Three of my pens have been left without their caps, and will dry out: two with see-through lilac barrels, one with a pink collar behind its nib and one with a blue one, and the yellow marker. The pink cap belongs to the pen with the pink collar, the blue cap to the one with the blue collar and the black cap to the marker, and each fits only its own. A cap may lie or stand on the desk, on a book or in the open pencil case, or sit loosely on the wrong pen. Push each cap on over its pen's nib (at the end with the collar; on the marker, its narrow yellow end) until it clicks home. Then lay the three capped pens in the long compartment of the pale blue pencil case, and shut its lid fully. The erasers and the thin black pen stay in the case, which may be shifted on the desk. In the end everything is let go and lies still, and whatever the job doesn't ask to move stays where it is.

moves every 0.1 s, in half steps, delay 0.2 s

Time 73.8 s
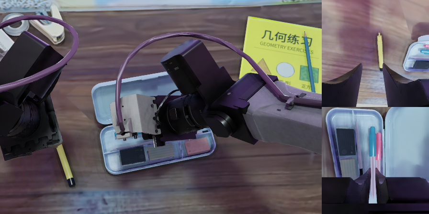C566 R504672313442581509482476595008 L457662302497596529595494530040

R498492502
R500496500
R500496500
R500496500
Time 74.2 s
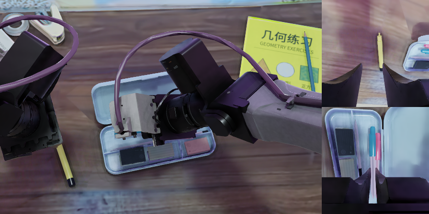C566 R504672314442581510482476595008 L457662302497596529595494530040

R500496500
hold
hold
hold
hold
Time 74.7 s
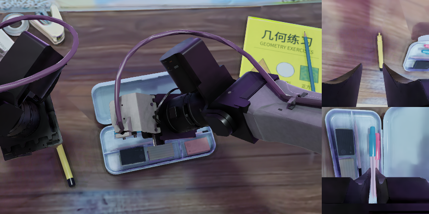C566 R504671314442581510482475595008 L457662302497596529595494530040

R500500500500500500514 L500502502500498500500
R500500500500500500509 L500504502502496502500
R500490500500500500507 L502504502
R500480500 L502504504502494504500
R498460502 L501504508502492506500
